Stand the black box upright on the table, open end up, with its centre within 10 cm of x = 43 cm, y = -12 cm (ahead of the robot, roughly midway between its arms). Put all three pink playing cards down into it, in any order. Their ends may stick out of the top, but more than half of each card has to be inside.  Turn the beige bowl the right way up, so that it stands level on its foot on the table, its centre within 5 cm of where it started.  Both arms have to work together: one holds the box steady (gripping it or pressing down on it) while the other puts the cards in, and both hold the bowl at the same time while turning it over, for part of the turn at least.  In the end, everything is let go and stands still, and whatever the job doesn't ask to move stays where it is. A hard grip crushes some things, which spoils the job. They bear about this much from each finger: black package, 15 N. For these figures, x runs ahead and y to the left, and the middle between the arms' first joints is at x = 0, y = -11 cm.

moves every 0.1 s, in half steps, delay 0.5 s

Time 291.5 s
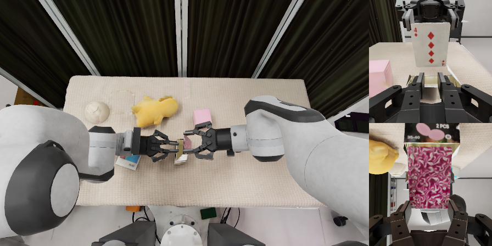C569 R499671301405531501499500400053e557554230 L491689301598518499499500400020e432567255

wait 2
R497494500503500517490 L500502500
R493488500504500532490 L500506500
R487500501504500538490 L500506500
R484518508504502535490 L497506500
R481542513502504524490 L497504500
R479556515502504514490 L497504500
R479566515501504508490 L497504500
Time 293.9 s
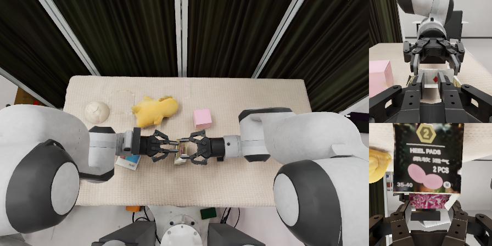C569 R495688299401511498502502400053e557570253 L491689301599517499500500400020e432568255

R495498511 L500504500
R495498511 L500504500
R495498511 L500504500
R496500509
R498500506
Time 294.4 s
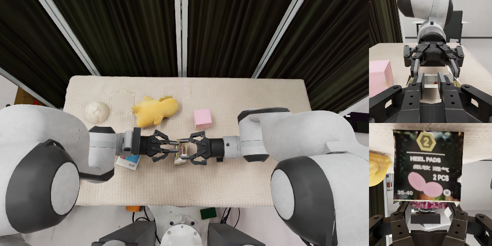C569 R495690299401511498502502400053e557572255 L491689301599517500500500400020e432568255

hold
hold
hold
R500500500500500500514 L500504500500500500540
R500500500500500500509 L500504500500500500540
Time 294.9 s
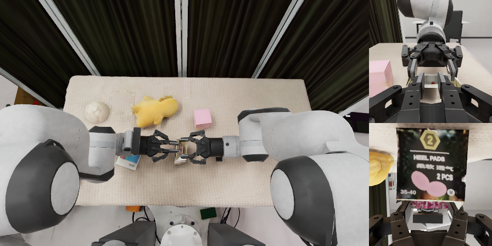C569 R494690300401510500500503400053e557572255 L491689301599517500500500400020e432568255

R500500500500500500509 L500504500500500500539
L501502498500500500530
L501498498501502498521
L500498497501502498512
L498498496
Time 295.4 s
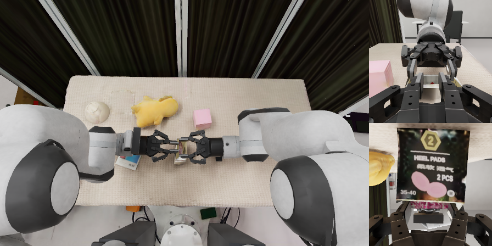C569 R494690300401510501500503400060e557572255 L491690301598517500500500400032e432568255

L498498496
L498498496
L498498496
L498498496
L498498496
